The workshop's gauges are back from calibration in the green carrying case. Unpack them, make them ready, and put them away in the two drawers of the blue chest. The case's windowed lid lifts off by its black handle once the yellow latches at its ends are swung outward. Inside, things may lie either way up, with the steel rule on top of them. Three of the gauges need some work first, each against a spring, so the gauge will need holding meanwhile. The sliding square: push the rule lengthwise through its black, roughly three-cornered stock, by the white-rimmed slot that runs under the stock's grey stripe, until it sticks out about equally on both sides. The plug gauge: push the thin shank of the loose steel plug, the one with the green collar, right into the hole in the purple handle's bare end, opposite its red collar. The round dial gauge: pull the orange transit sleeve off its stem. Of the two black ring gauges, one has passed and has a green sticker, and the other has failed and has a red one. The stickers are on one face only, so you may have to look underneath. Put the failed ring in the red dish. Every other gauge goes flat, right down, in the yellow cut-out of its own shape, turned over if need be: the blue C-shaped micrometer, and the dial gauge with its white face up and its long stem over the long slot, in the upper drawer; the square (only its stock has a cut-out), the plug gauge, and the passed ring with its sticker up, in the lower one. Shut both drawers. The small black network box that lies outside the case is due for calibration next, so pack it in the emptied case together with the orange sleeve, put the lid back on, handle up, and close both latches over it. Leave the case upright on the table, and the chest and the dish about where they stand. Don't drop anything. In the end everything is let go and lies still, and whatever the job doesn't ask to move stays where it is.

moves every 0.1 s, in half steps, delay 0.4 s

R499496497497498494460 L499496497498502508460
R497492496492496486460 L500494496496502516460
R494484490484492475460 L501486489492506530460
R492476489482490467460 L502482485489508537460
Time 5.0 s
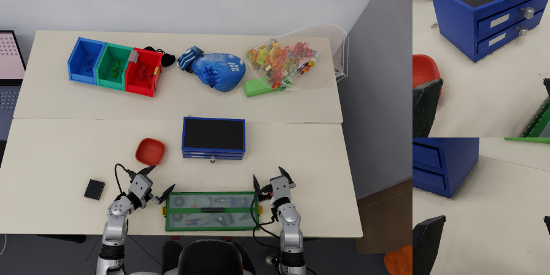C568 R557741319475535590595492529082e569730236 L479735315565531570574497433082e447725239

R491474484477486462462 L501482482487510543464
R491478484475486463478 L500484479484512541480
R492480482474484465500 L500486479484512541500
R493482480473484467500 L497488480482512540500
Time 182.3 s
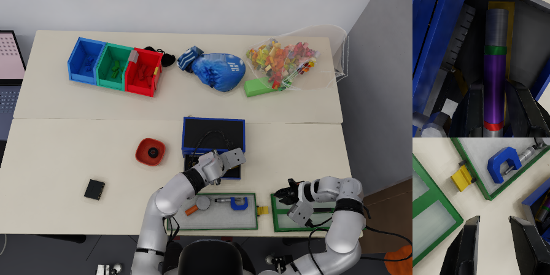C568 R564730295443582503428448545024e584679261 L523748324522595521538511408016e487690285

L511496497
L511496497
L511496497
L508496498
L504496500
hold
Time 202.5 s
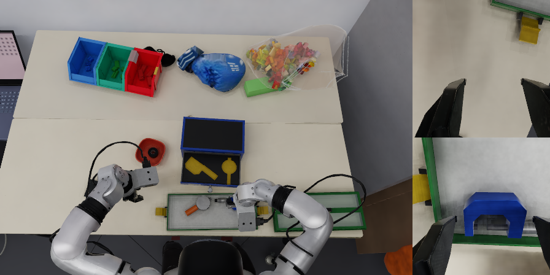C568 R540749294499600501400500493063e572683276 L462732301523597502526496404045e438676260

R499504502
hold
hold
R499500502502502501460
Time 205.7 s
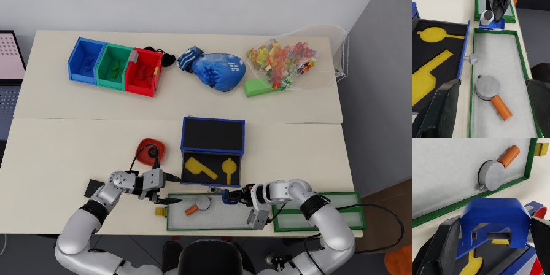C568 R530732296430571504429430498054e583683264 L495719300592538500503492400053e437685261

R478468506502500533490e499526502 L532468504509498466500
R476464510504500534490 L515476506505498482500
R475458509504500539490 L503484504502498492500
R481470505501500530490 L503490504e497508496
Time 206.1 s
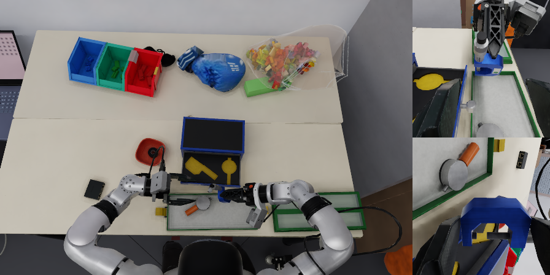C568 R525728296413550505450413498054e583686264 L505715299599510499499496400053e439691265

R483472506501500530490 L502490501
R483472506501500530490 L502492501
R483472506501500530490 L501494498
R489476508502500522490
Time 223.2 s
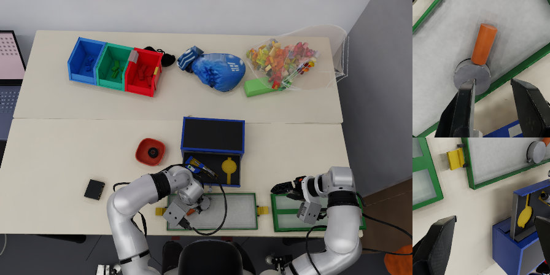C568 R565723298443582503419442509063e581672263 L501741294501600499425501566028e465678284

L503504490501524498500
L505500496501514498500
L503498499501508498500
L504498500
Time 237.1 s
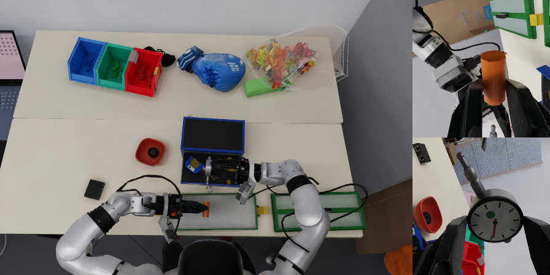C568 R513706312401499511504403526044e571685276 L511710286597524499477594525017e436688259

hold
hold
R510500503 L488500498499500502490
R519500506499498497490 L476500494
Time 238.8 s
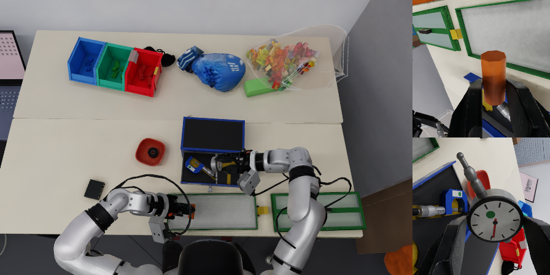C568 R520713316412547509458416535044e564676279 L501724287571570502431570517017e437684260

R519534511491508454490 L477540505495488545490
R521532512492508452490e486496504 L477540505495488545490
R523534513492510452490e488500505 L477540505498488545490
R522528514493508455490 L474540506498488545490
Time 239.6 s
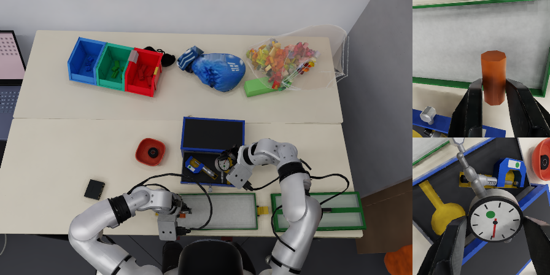C568 R525721319447585507426450545044e560672279 L494739289525597503403525505017e443686270

R530524516497512452490 L493542512506496510490
R532524516499512456490 L495532509504498505490
R531526515499512456490 L498520508
R527538513500510468490 L499508506
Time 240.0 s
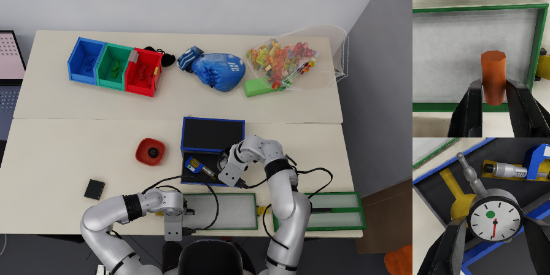C568 R527726320471596504417473548044e554672281 L491747289505600502400505501017e447690274

R524548511500508479490e492538510 L500502504
R524534511501506489490e506528506
R517514510505502491490 L501500503502502501514
R515498510506502494490 L501500503502502501510
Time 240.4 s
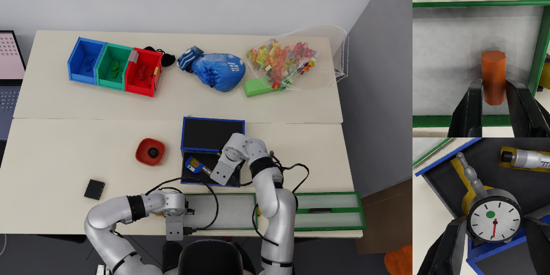C568 R528730321494600503414493551044e548674283 L490752290502600503400502499017e448693275

R515500506504502493490 L500500504502502501508
R514498508503502495490
R515498506503502495490
R512498507
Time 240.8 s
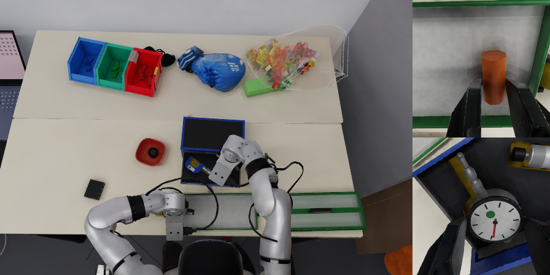C568 R529735321498600502415497553044e547678284 L490752290502600503400502499022e448693275

R508500502 L500490500
R504500500 L501482498
L501472498
L503470495e499472502
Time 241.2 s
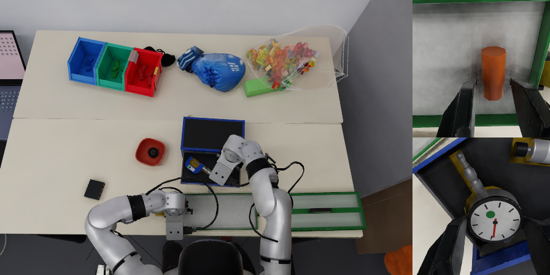C568 R530735322499600503416498554044e547678284 L490752290501600504400501499027e448693275

L500472496e500472500
L498480492
L499486490494498499500
L499484493
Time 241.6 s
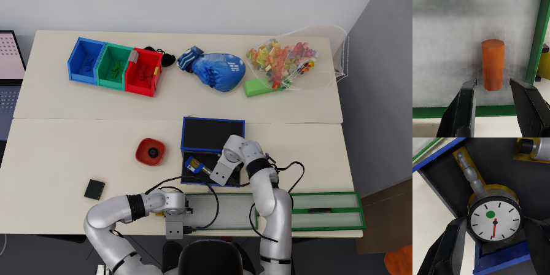C568 R531735322500600503416498554044e547678284 L490749291501600506400501500027e448691275

L501482494
L500480496
L502486497
L500492496
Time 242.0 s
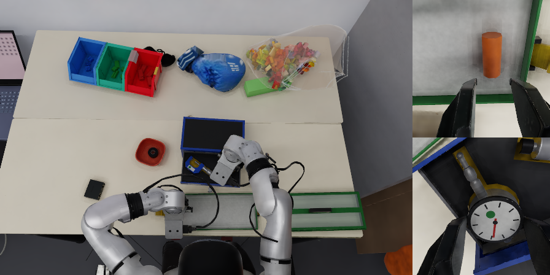C568 R531735322500600503416499554044e547678284 L490745291501600505400501500027e448687275

L502498497
hold
hold
hold
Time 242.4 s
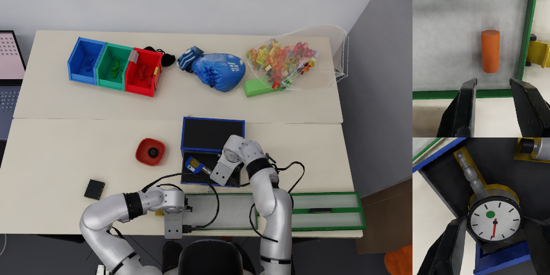C568 R531735322500600503416499554044e547678284 L490743291501600505400501500027e448686275

hold
R500502500
R500504500
R500506500
R499508497
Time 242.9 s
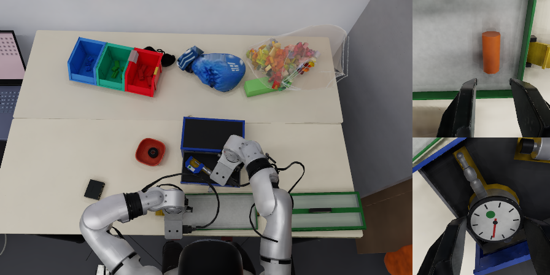C568 R531735322500600503416499554044e547678284 L490743290502600504400502500027e448686275

R499510497
R499510497
R500510500
R500512500
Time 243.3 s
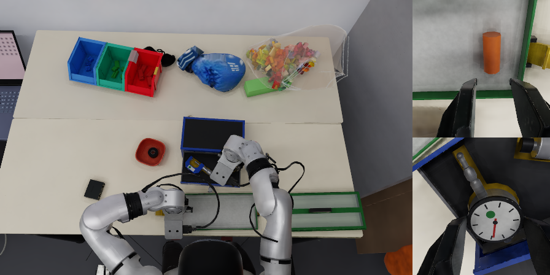C568 R531735322500600504416498554044e547678284 L490743290502600504400502500027e448686275

R500516500
R498512499
R498508499
R499506497
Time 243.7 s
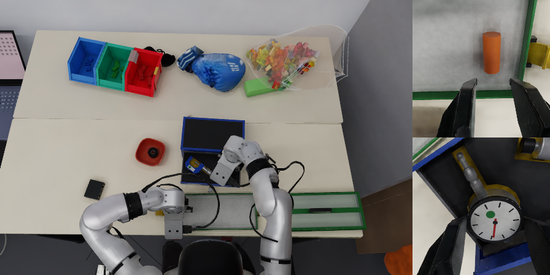C568 R531736322500600504416498554044e547678284 L490743290502600504400502500027e448686275

R499506497
R499506497
R499506497
R499506497
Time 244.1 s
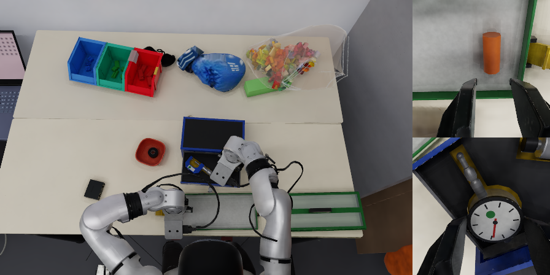C568 R531737322500600504416498554044e547679284 L490743290502600504400502500027e448686275

R499504497
hold
hold
R498502499500500500514 L484500505500502500530
R498502499500500500510 L468500508502502501530
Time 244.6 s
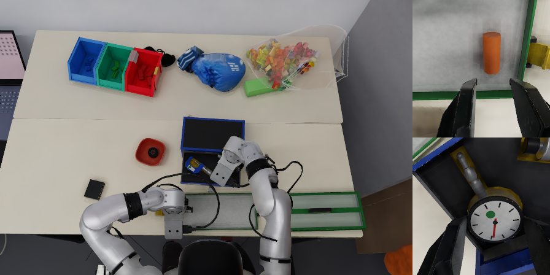C568 R531737322501600504416498554044e547679284 L490743290502600504400502500027e447686275

R498496499500500500508 L444500515502506501518
R500490500 L430502519503508499500
R500488500 L441502515502508501500
R498470499503498499500 L439504514502510501500
R499456497 L436504517502510501500
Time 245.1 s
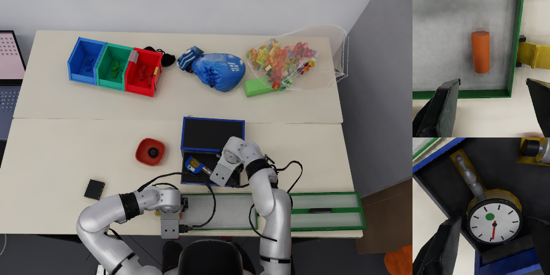C568 R531738322500600504416498554053e547679284 L486743291501600504400502500055e446685273

R497460496503498499500 L437504515503506502500
R487478482510488499500 L438502516503508502500
R474486469516480500500 L430502519503510502500
R482494470515482497500 L437500518502508501500
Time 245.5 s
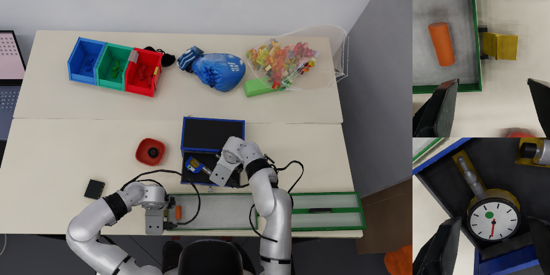C568 R531735322501600504415499553053e547677283 L476743294503600504400503503056e441684268

R480506466516480495500 L434502516501508503500
R475504463522476494500e510468483 L429500518502508501500
R479500468519478495500e510474485 L432500515503504504500
R473500467521476495500 L430500516503506504500
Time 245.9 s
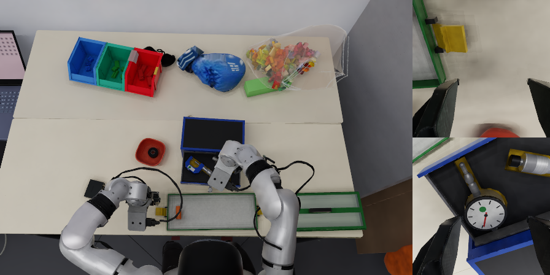C568 R528730319500599511411495546053e548669281 L465743296503600506400502507056e439683264

R464496466524474493500 L424500517503506504500
R471498470520478493500 L430500516502504505500
R471502466520476493480 L425498516503506506500
R469502465523474492480 L422500516502506505500
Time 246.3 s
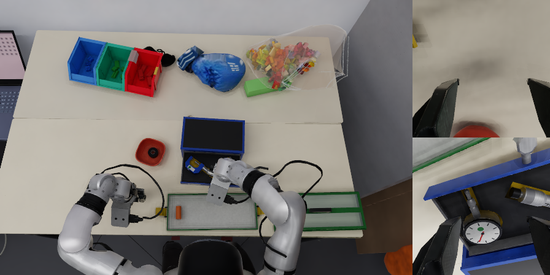C568 R525731313502598521406495534053e549663278 L455743299504600507401503511056e438683263

R472502468520478493489 L426500514502506508500
R479518477517482494500 L419502515501504507500
R483532486516484493500 L418502516502506505500
R485530490512486495500 L424502513501506507500
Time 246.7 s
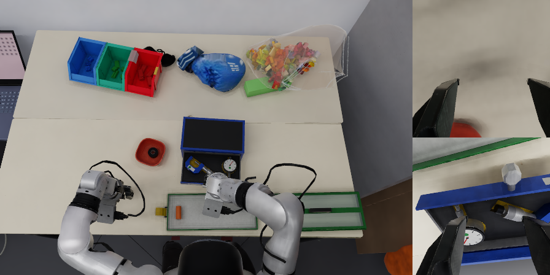C568 R520731307503594533402496520040e546659276 L445743302506600508401505515056e438683263

R496526511508494498500e493526517 L420504508500506509500
R503524531 L415508505496506507500
R501520530 L422504505498504508500
R502508549 L441500495497502510500
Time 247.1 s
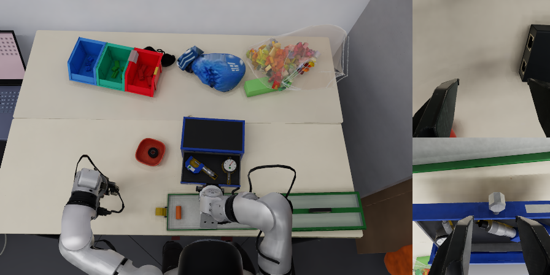C568 R516734303503590543400500507034e540659276 L434743305506599510402504519056e439683265

R504502564 L466496491498500508500
R505500585 L482498492496500507500
R506498584 L485498494499500506500
R506496560e511528513 L485498494499500506500
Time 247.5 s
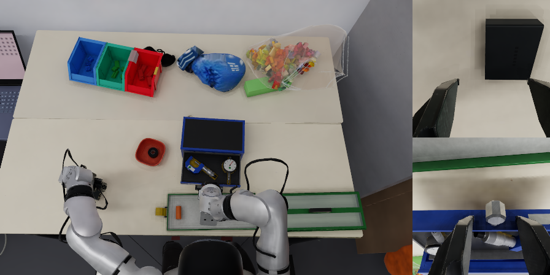C568 R516739308502590544400500506034e540664279 L423744308506599510403504522056e442683269

R504494550e509526512 L487498495497500505500e508488507
R503492545 L489498496497500505500e510488510
R502490547 L491500495
R501492539 L493504492
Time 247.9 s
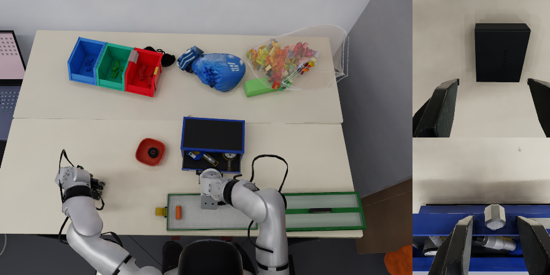C568 R516739319502590544400500506034e540667280 L423744307506599510403504522056e442683269

R499494527
R501494523 L503498504
R500494521 L503498504
R501494523
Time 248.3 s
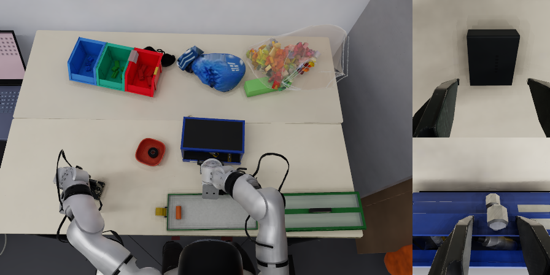C568 R517739326503590544400500506034e540672282 L421744306503600508403501522056e443682270

R501494523
R503494520
R502494517
R504496518
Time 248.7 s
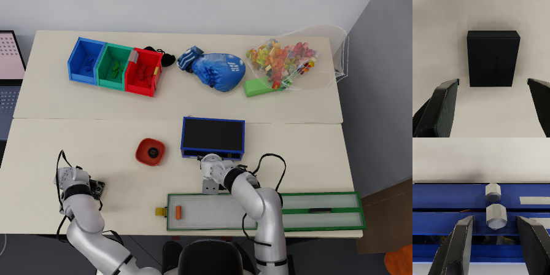C568 R517739329502590544400500505034e540674282 L421744306503600508402501522056e443682270

R503496515
R503496511
R503496506
R503496506
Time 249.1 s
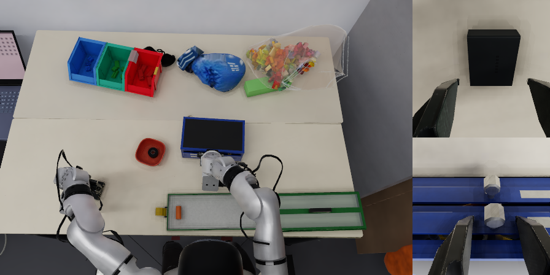C568 R517739332502590544400500505034e539676283 L421744306503600508402501522056e443682270

R503496506
R503496506
R503496506
R503496506
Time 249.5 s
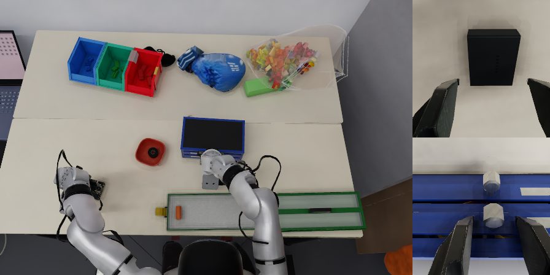C568 R517739332502590544400500505034e538676283 L421744306503600509403501522056e443682270

R504496505
R503496504
R502496505
R503496504
R502496505
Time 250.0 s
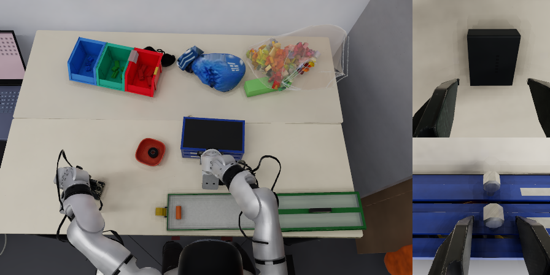C568 R517739332502590544400500505034e538676283 L421744306503600509403501522056e443682270

R501488494 L499510502
R498480483 L497522501
R508472465498506503500 L496534503
R515474449493510508500 L497538505
R537494438487518516500 L498534508
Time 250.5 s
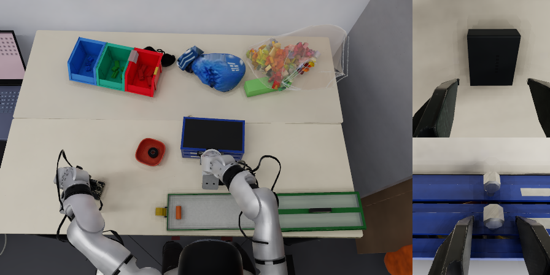C568 R517739332502590544400500505034e539676283 L421744306503600508403501522056e443682270

R550512439482524520500 L496526507
R540516453484518516500 L495514504
R540514456485520515500 L496506503
R548514455484522516500
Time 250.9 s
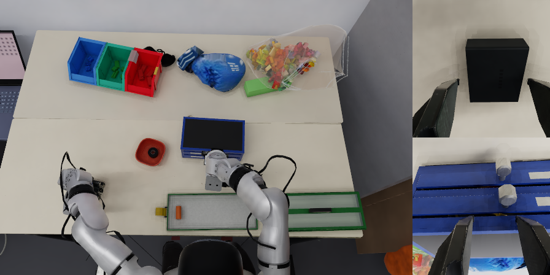C568 R521733329503588547401497511034e543669281 L421750306503600507403502523056e444686272

R542512461485520515500e556502485 L497500498
R541514459484520516495e558508482 L497500498
R543512455483522518495 L497500498
R536508460487518516500 L497500498
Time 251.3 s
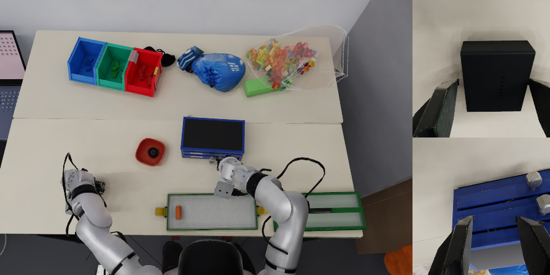C568 R533734323501591541405488529034e555666278 L421753307503600509403501523056e445689273

R536514456483518514500 L498500499500498500460
R544516454481522517500 L499500497500498500460
R537514459482520515500 L498500499500498500460
R536516456482518515500e545516472 L501500498500500500460
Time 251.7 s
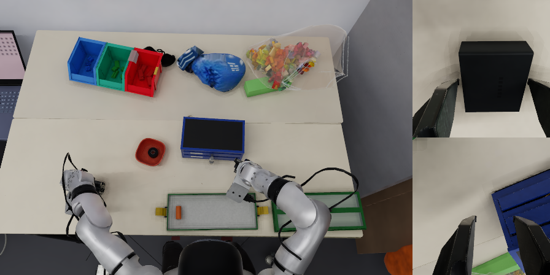C568 R542735319500593537412482544030e564666275 L421753307503600509403501522056e445689273

R542518453480522516500e546520466 L500500500500500500460
R533510461484518516500
R528506465485516515500
R539508462484520516500
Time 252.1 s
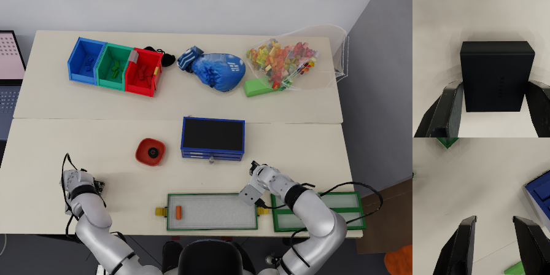C568 R552736314498595532421479558030e572667270 L421753307503600509402501522046e445689273

R533510466485518515500
R535512462482520515500
R540512461481522517500
R533508466484520516500
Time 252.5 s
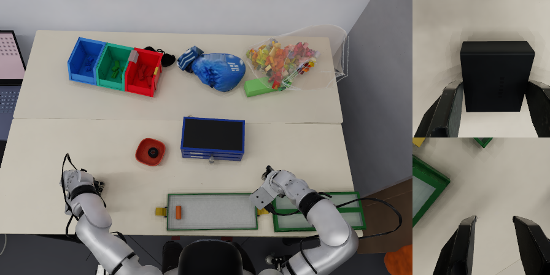C568 R562737309497596527433478571030e578669265 L421753307503600509402501522046e445689273

R533508466483520514500
R540510465482524515500e517520477
R532508467485520515500e515518481
R531502476487520516500
